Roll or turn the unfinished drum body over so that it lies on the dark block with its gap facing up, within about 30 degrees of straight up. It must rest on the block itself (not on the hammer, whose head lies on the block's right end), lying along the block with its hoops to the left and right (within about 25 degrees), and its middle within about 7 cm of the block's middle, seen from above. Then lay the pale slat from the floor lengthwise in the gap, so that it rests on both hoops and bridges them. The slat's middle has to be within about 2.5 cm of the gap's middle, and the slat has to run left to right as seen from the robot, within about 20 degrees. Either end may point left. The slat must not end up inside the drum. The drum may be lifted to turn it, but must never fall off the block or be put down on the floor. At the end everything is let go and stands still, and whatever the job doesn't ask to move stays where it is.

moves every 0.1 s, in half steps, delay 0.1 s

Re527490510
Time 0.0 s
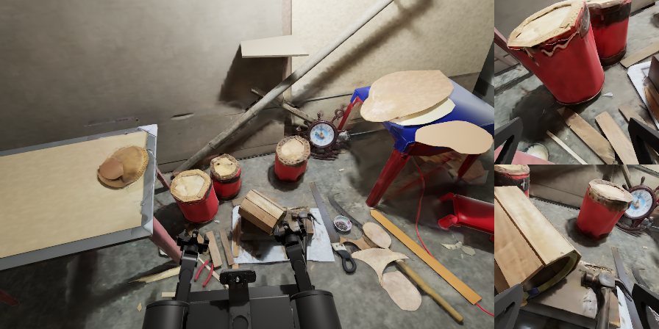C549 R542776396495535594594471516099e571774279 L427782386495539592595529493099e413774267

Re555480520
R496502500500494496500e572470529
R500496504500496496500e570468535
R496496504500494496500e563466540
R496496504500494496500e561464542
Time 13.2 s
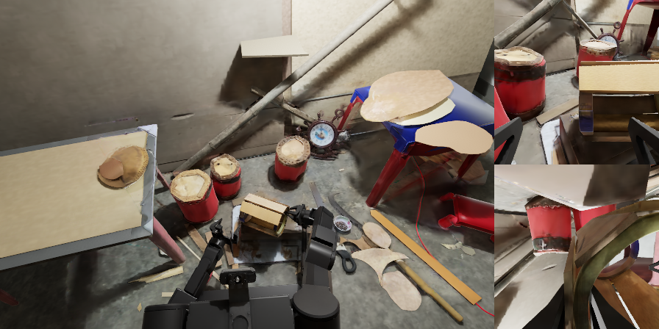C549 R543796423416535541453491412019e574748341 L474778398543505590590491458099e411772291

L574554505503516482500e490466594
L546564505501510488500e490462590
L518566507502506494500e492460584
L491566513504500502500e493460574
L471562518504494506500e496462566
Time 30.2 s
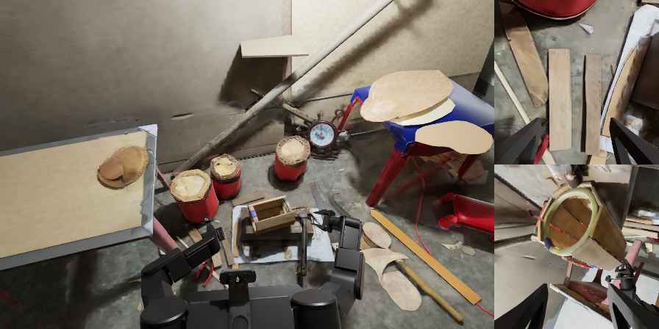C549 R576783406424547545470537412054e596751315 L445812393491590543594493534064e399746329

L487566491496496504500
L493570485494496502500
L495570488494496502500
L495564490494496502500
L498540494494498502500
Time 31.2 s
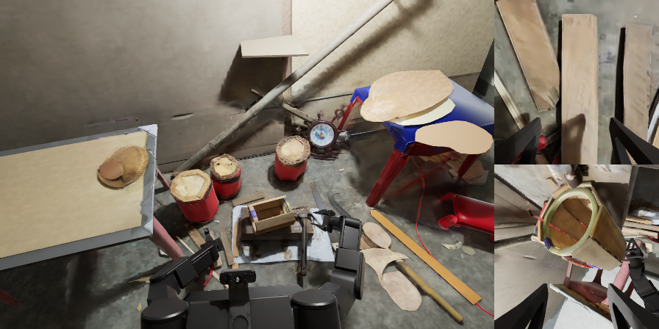C549 R576783406424547545470537412054e596751315 L439838389486592537593500536064e406754325

L508516503
L510512503
L512514501
L512514501
L512512501
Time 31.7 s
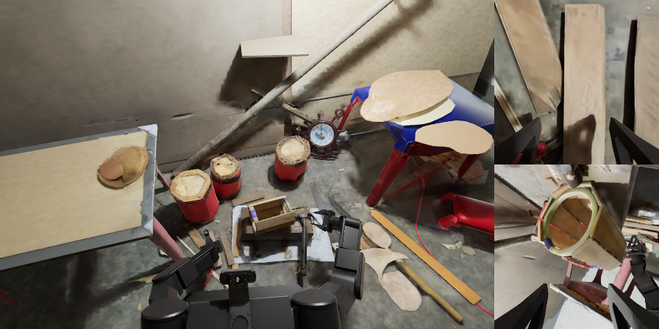C549 R576783406424547545470537412054e596751315 L439842388485592536593501536064e408756324

L512508501
L514502503
L514498503
L514498505
L516498505
L514498503
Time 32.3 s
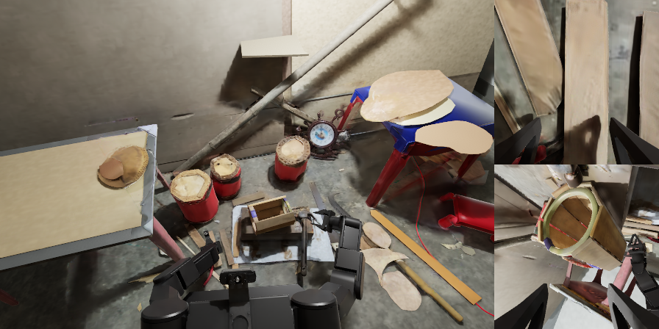C549 R576783406424547545470537412054e596751315 L438844388485592536593501537064e409756324

L512498503
L506498502
hold
L504498502
hold
hold
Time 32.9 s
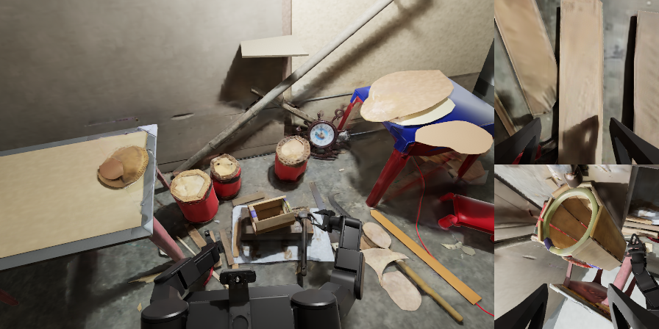C549 R576783406424547545470537412054e596751315 L440844388486592536593500537064e409756324

hold
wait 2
L500504500
L500510500
L500512500
L496516496
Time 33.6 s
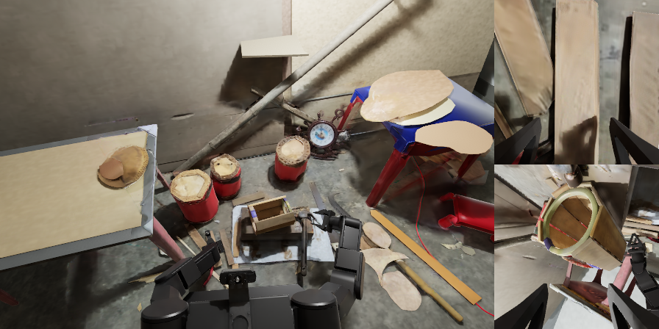C549 R576783406424547545470537412054e596751315 L441844389487592537593499536064e410757325

L496518496
L494516496
L494518494496498502500
L494520494
L494516496
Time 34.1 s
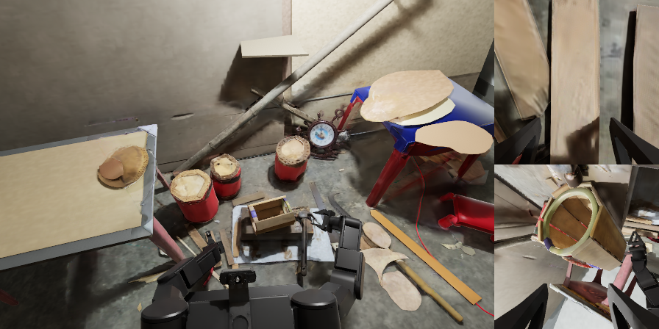C549 R576783406424547545470537412054e596751315 L441847389487592536593499536064e412757325

L492514497
L494516498
L494514496
L496508496
L494504496
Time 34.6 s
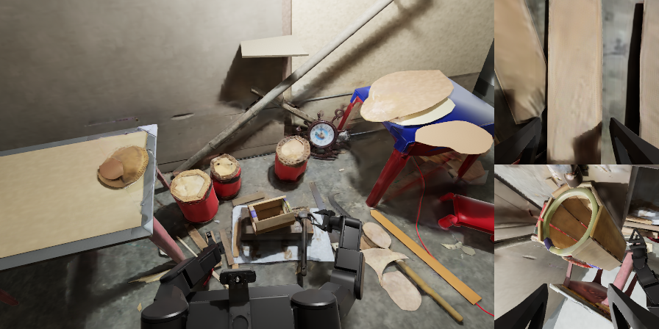C549 R576783406424547545470537412054e596751315 L441850389486592536593500537064e414758326

L494504496500498500494
L494504496500498500494
L496504496498500502488
L496504496498500502488
L496502498500500502488
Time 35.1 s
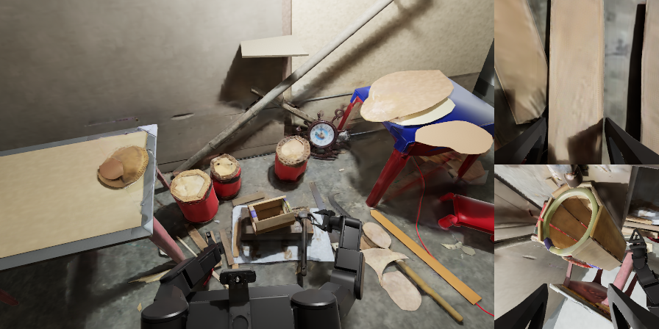C549 R576783406424547545470537412054e596751315 L441850389486592536593499537052e414758325

L500500500500500500488
L500502498500500500488
L498500500500500500494
L500502498500500500494
L498500498500500500494
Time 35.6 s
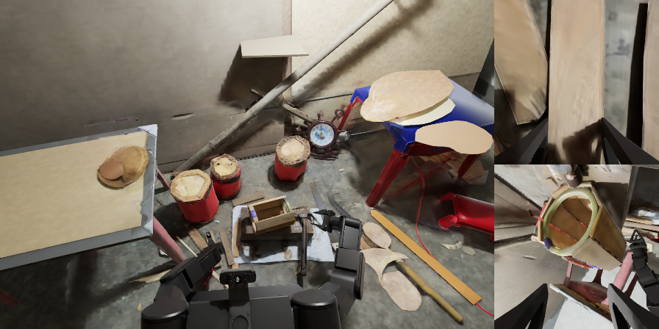C549 R576783406424547545470537412054e596751315 L441850389486592536593500537046e414758325

L500500498500500500504
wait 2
L502478502498502504500
L504456504495504508500
L522418530499510508500
L532386556501512508500
L548366583506516504500
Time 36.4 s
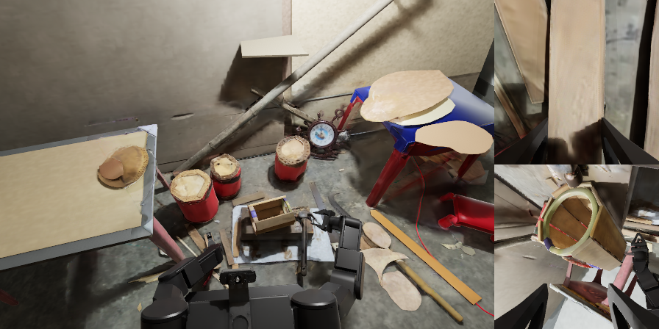C549 R576783406424547545470537412054e596751315 L441844385480594528593509537046e413755328

L554370586506520502500
L551384572504520504500
L552390568504520506500
L558390568504524502500
L567388571504526500500
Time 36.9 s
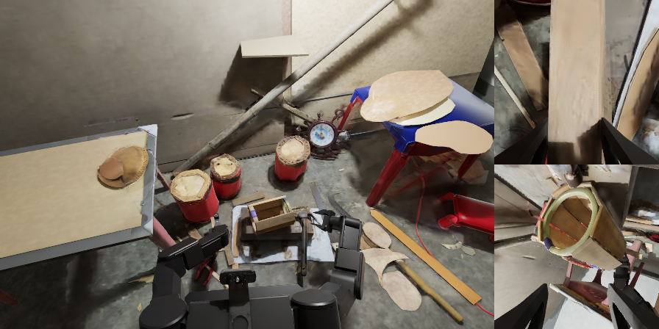C549 R576783406424547545470537412054e596751315 L451818400480594528596513524046e414740343

L568388569504528500500
L568390569504530502500
L568394565504534500500
L568396565504536500500
L560406556504536500500
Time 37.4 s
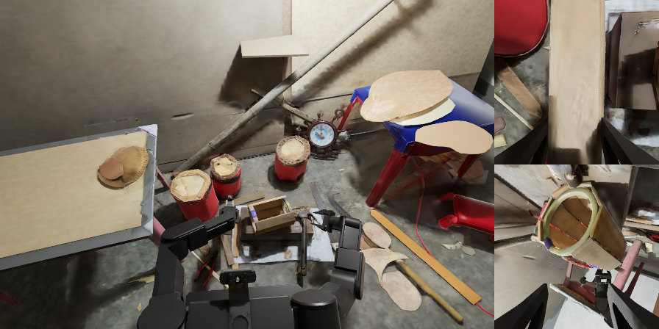C549 R576783406424547545470537412054e596751315 L467795413489595530599513497046e420722355

L563414550504536498500
L551430542504536498500
L548440537504536498500
L544450529504534498500
L544456527506534498500
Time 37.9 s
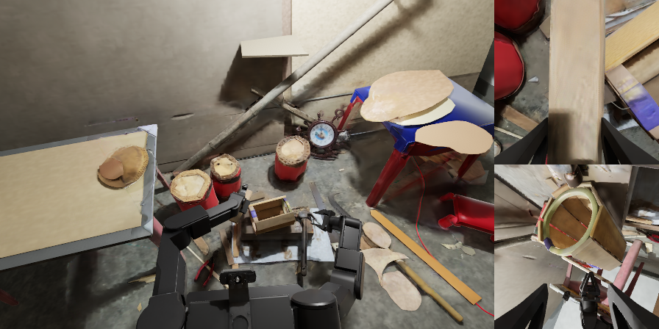C549 R576783406424547545470537412054e596751315 L483780421504595532592509462046e425710361

L545464519506536496500
L543470519506534496500
L541476515504534498500
L543480513506534498500
L543484511508534497500
